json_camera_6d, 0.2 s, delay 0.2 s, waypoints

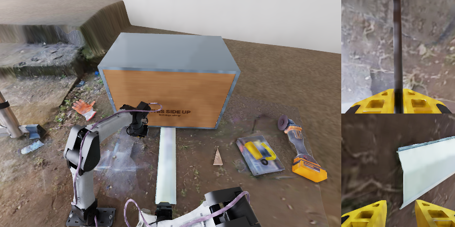R -26 421 648, 2 7 100, 2 -100 7, 29. L -173 128 862, -2 53 85, 100 8 -3, 8. Camera 807, 0 -67 -74
{"right": {"position": [-0.026, 0.421, 0.648], "rotation": [-1.000, -0.014, 0.019, 0.015, -0.997, 0.073], "gripper": 0.029}, "left": {"position": [-0.173, 0.128, 0.862], "rotation": [0.088, -0.844, 0.530, 0.996, 0.084, -0.030], "gripper": 0.008}}

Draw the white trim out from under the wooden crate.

{"right": {"position": [-0.025, 0.425, 0.664], "rotation": [-1.000, -0.013, 0.020, 0.014, -0.997, 0.077], "gripper": 0.028}, "left": {"position": [-0.172, 0.124, 0.865], "rotation": [0.075, -0.853, 0.516, 0.997, 0.071, -0.028], "gripper": 0.000}}
